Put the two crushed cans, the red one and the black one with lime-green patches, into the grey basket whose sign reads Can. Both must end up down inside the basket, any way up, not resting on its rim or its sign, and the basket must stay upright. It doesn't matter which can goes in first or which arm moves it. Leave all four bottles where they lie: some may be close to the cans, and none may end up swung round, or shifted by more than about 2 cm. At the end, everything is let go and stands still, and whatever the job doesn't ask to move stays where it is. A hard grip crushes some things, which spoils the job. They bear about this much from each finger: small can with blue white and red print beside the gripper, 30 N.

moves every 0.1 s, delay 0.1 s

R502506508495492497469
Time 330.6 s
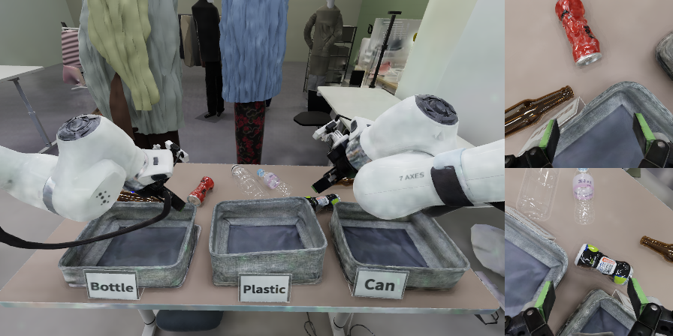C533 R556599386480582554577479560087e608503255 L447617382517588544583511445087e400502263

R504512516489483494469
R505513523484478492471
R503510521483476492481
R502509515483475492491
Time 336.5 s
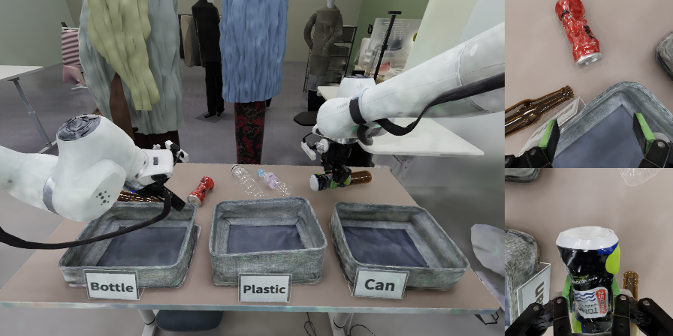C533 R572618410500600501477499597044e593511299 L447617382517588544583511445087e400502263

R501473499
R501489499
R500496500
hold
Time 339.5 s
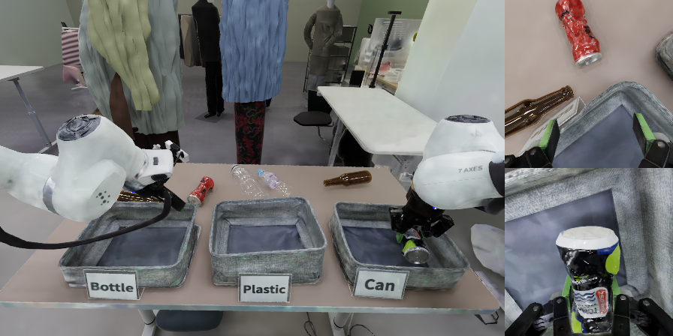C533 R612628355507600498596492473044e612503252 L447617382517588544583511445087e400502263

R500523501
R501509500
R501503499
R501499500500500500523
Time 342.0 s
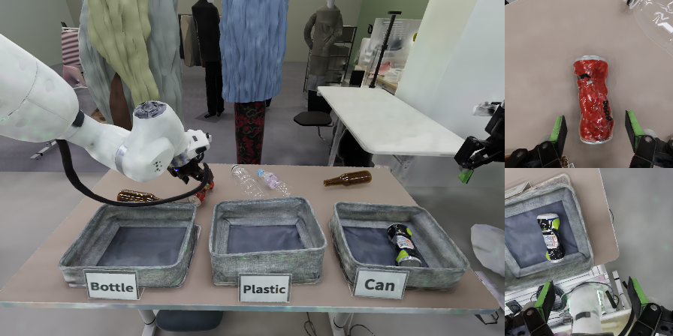C533 R635576353507600498596493472087e614508235 L460623412513591540595500470072e411509294

R499502501
hold
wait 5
L500510503
L501521507499499500500
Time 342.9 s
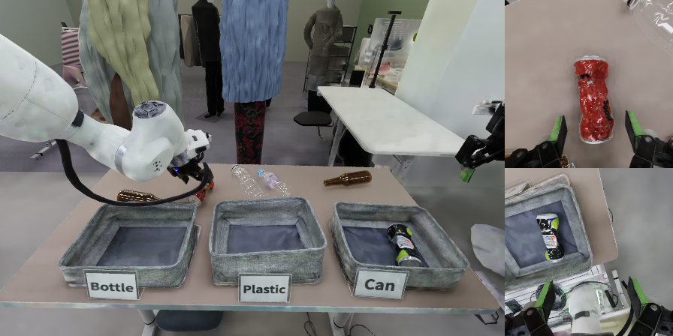C533 R635576353507600498596493473087e614508236 L460623412512591540596500470072e412509295

L503529512
L504528515
L503520513
L503515510
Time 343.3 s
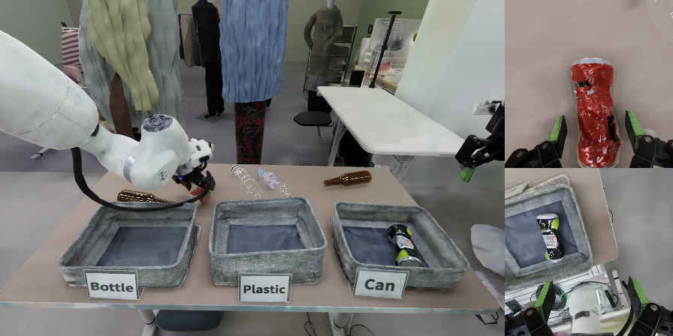C533 R635576353507600498596493473087e614508236 L461634415512591539596500471072e414513303

L502507506
L502502502
L500499501501500499460
L500499501501500499460
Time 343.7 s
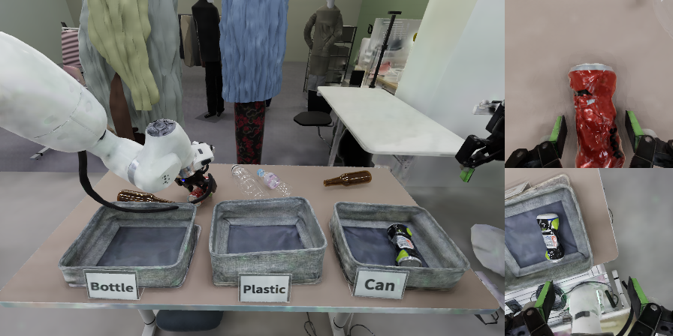C533 R635576353507600498596493473087e614508236 L462637417512591540596500471071e415515306

L500500500500500500460
L500500500500500500460
L500500501500500500460
L500500500500500500460
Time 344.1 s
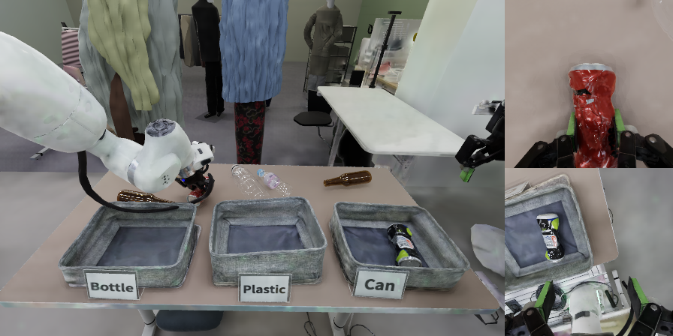C533 R635576353507600498596493473087e614508236 L462637417512591540596500471042e415515306

L500501500500500500460
L500501500500500500460
L500500500500500500460
L499490496
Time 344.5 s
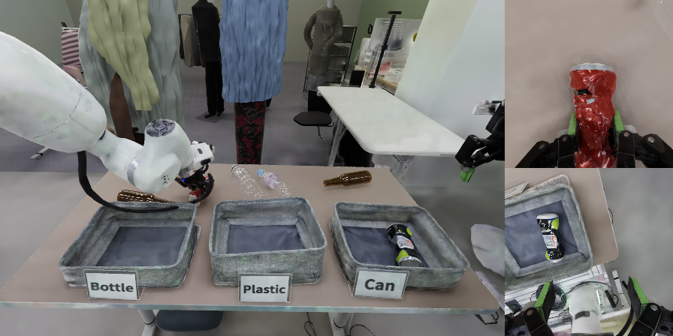C533 R635576353507600498596493473087e614508236 L461637417512591540596500471041e415514305

L498479492
L497464490
L498457492
L500456499
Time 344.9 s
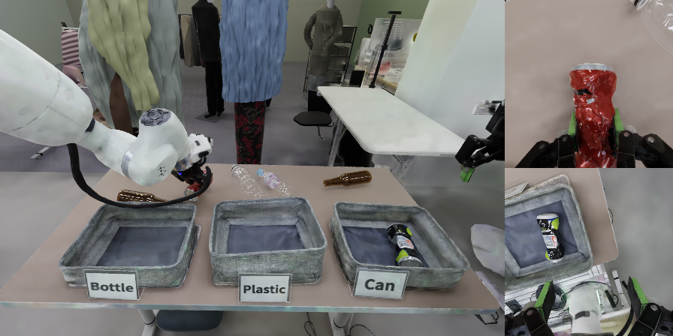C533 R635576353507600498596493473087e614508236 L461626415512591541596500471041e413511299

L502458504
L502467508
L502476507
L501489503
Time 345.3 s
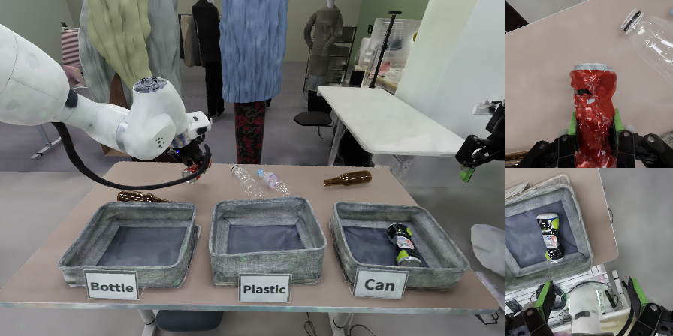C533 R635576353507600498596493473087e614508236 L461610417512591540596500471040e411508292

L501496500
hold
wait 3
L514500494
L527500488
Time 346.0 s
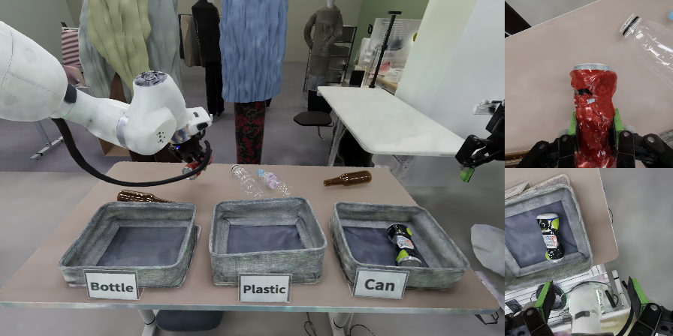C533 R635576353507600498596493473087e614508236 L462609417512591540596500471040e411508291

L549499479500501500490
L557498476500502500490
L563498474
L563500476500501501490
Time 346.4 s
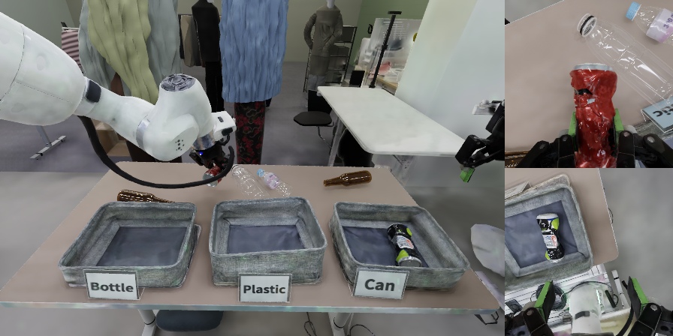C533 R635576353507600498596493473087e614508236 L483608407514591540595499469040e414508290

L563501477500502501490
L563500477500502501490
L562499476500502500490
L563499476500502500490
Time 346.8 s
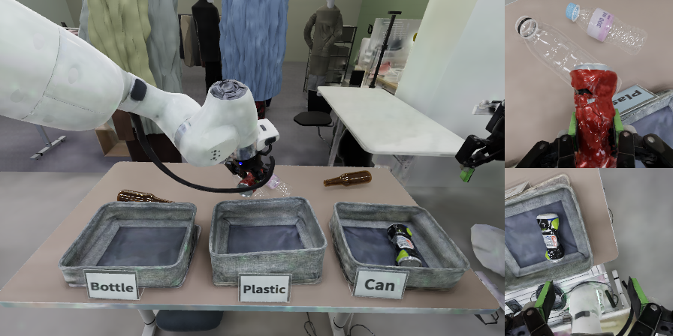C533 R635576353507600498596493473087e614508236 L510608395515591539594499465040e421510292

L564499476500503501490
L564499478501502501490
L564499478501502501490
L563500477501502501490
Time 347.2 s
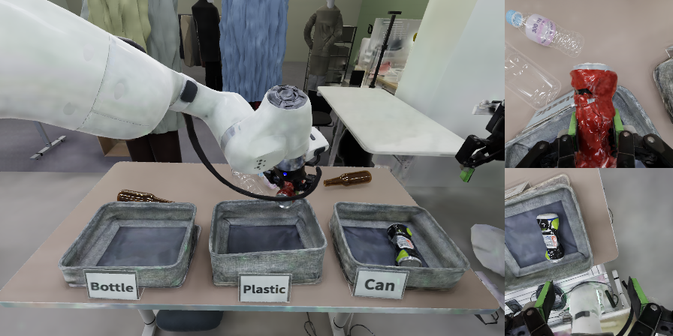C533 R635576353507600498596493473087e614508236 L537607383517591538592499461040e431515295

L564499477500502500490
L565498477
L564499477500501501490
L565500477501502501490
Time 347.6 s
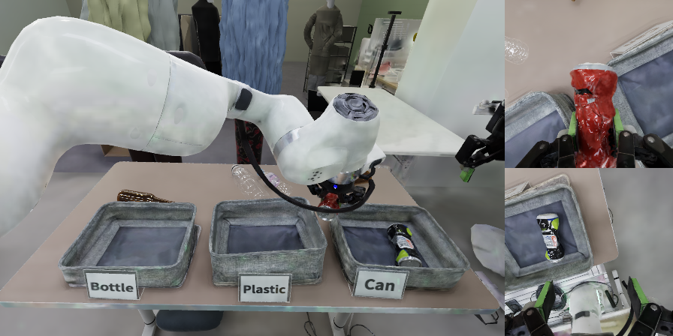C533 R635576353507600498596493473087e614508236 L564607371519591537591499458040e445524298

L562505479
L558510481
L538532489
L523549495
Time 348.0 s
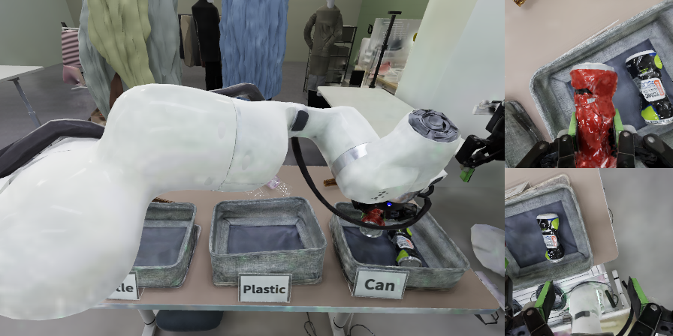C533 R635576353507600498596493473087e614508236 L588611361519591537590499456040e461540298

L507555502
L503546504
L500529501
L501520500
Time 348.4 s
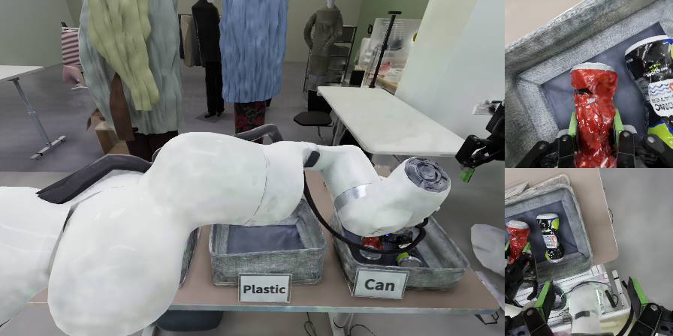C533 R635576353507600498596493473087e614508236 L591632360519591537590499456040e467550299

L501508501
L500502501
L500499501501500500524
L500499501501500500524
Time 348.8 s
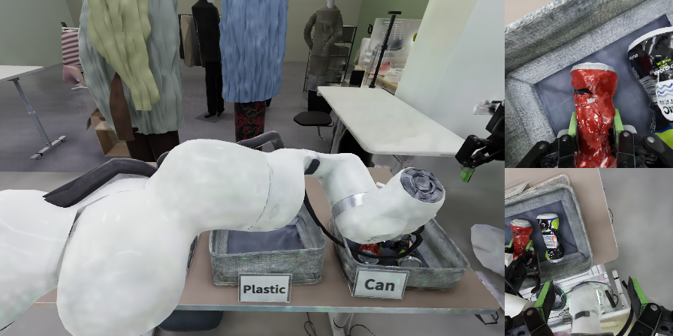C533 R635576353507600498596493473087e614508236 L591635360519591537590499456040e468552299

L500500500501500500524
L500500500500500500518
L500500500500500500509
hold
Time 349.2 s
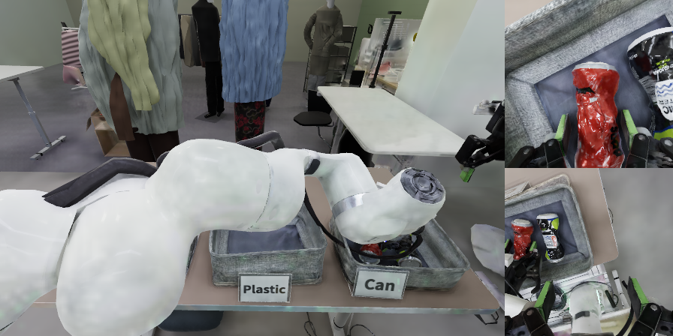C533 R635576353507600498596493473087e614508236 L591635360519591537590499456064e468552299

hold
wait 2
L500488500
L500475500
L499456499
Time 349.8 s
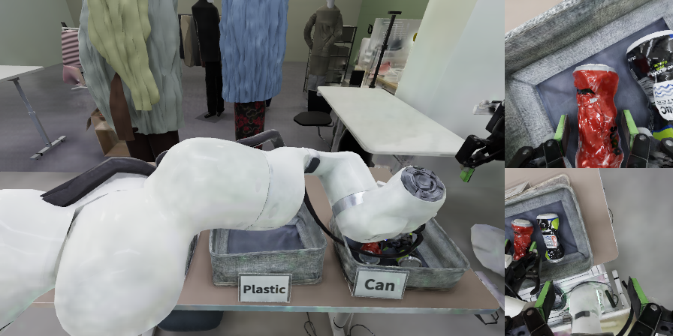C533 R635576353507600498596493473087e614508236 L591632361519591538590499456064e467550298

L499447498
L493446497500500501522
L486450497500500501522
L483465496499500500521
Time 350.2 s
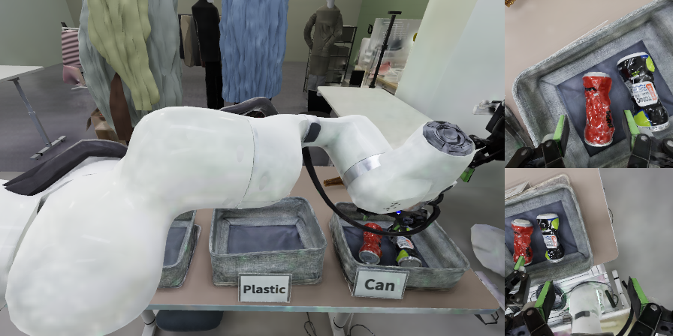C533 R635576353507600498596493473087e614508236 L590610360519590538590500456070e464543296

L484476496499500500512
L492493497
L499499498
L501503499
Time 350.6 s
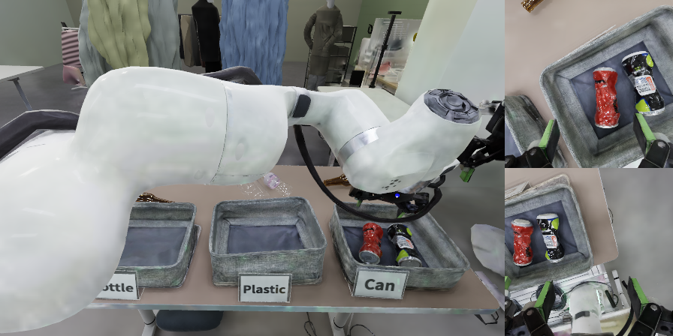C533 R635576353507600498596493473087e614508236 L585601359519591538590500456087e459535295

hold
hold
hold
hold
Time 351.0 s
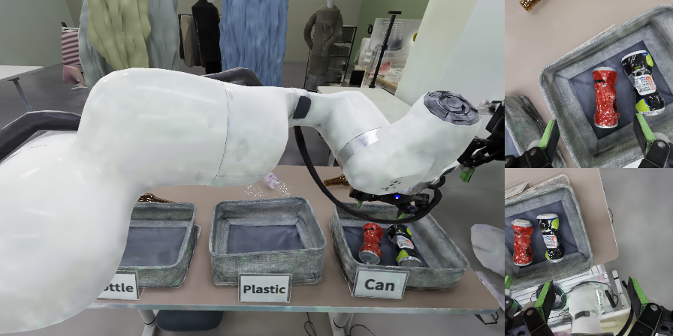C533 R635576353507600498596493473087e614508236 L585602359519591538590500456087e459535295

hold
hold
hold
hold
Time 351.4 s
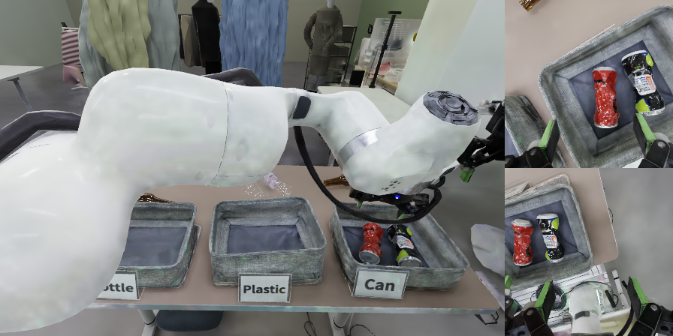C533 R635576353507600498596493473087e614508236 L585602359519591538590500456087e459535295

hold
hold
hold
hold
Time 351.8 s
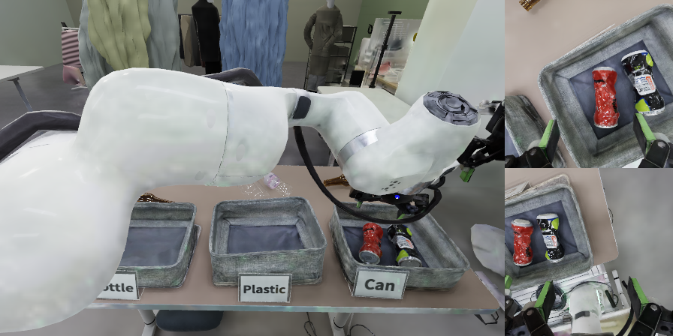C533 R635576353507600498596493473087e614508236 L585602359519591538590500456087e459535295

hold
hold
hold
hold
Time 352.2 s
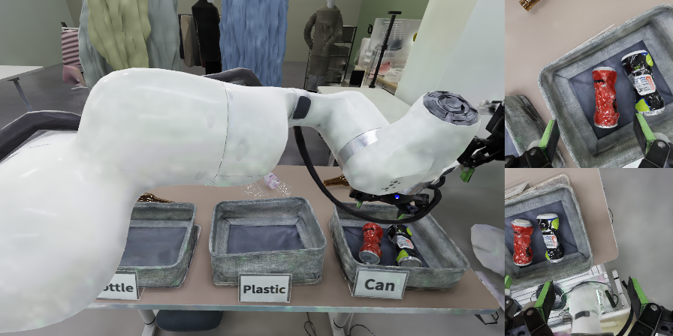C533 R635576353507600498596493473087e614508236 L585602359519591538590500456087e459535295

done
